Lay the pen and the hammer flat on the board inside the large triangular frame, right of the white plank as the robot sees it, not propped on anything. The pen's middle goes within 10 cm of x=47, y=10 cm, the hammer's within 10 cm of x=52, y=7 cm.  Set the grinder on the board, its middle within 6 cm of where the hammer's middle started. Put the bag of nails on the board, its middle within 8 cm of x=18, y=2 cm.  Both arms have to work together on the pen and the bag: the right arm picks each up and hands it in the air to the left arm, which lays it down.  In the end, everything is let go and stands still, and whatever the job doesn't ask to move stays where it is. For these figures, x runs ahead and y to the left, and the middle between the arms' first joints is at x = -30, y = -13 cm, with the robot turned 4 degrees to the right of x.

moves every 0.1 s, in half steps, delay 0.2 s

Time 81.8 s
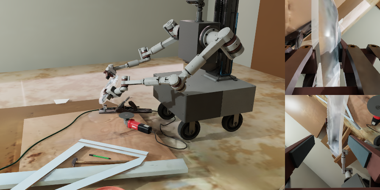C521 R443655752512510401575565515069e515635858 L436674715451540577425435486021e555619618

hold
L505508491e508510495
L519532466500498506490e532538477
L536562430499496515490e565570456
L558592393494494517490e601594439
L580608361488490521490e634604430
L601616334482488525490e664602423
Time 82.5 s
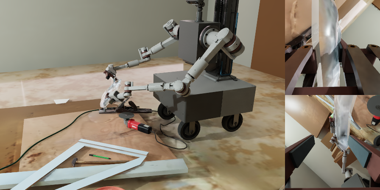C521 R443655752512510401575565515069e515635858 L442681706447537576431429486021e564627613

L622616317473488526490e685586425
L637602311467488526490e696564429
L645582319461492524490e692538436
L640562338458496521490e673514446
L622538370461498520490e646498455
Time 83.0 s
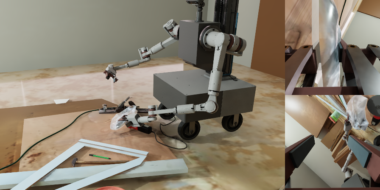C521 R443655752512510401575565515069e515635858 L471708662431537562453412501021e606648595

L596522407469500514490e608490467
L558512447483502506490e563490480
L523506478493502502490e524496494
L504500495
hold
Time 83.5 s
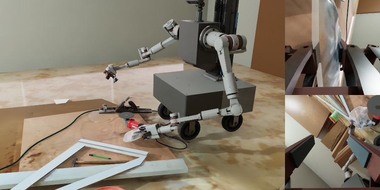C521 R443655752512510401575565515069e515635858 L494716636426543551465410525021e636649585

hold
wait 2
L502514501
L500526500
L500528500499498497490
L498520499
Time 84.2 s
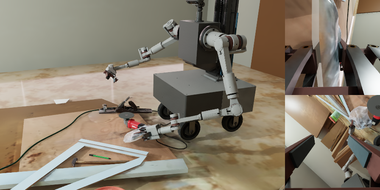C521 R443655752512510401575565515069e515635858 L495717636426543551465410526021e636649586

L499522502
L500526500
L500518500
L503518497499500497515
L508526495499500497515
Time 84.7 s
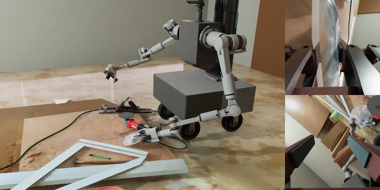C521 R443655752512510401575565515069e515635858 L494722636425543551465410525021e635652590

L508522495499500497513
L506518496501500498516
L508522496498500499514
L514516490498500499512
L522508487
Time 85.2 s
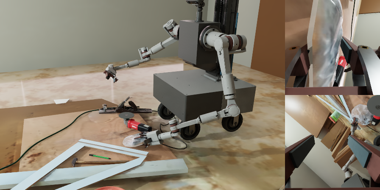C521 R443655752512510401575565515069e515635858 L496728634426545550463411526044e635653592

L523504483
L523502483
L525502484
L523504483
L520504486
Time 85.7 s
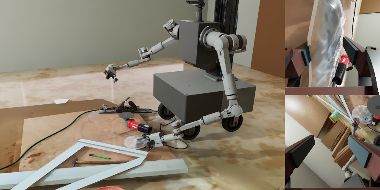C521 R443655752512510401575565515069e515635858 L501729631426545550463411526051e638653592

L517498489500500500509
L517494489500500500509
L514494490500500500507
L514494492
L512494491
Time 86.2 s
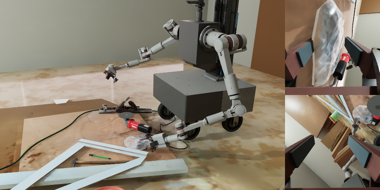C521 R443655752512510401575565515069e515635858 L505729628426545550463411526058e643652591

L509494493
L506496496
L506488496500500500519
L508480495500500500519
L511476493498500499513
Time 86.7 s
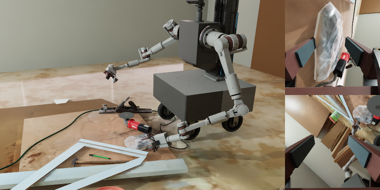C521 R443655752512510401575565515069e515635858 L508727627426545550463411526062e646650589

L510478495
L507490498
hold
hold
hold
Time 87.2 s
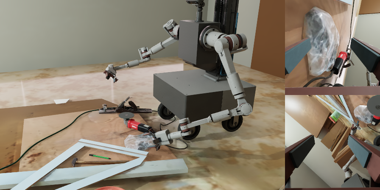C521 R443655752512510401575565515069e515635858 L509722626426546550462411526077e648648585

hold
hold
hold
hold
hold
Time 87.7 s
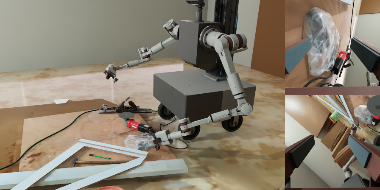C521 R443655752512510401575565515069e515635858 L509722626426546550462411526077e648648585

hold
hold
hold
hold
hold
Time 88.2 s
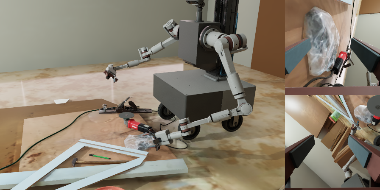C521 R443655752512510401575565515069e515635858 L509722626426546550462411526077e648648585

done
